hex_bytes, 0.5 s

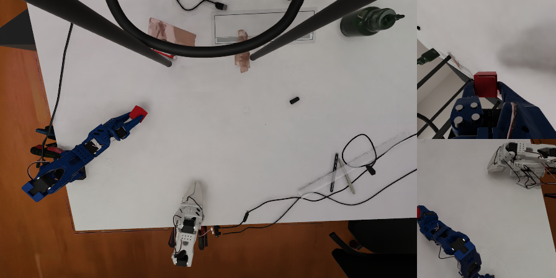R -217 706 -113, 65 56 52, -74 63 25, 31. Camera 767, 0 97 -25, 100 0 0

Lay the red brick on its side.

8267F87C490F6D5BE3FFF
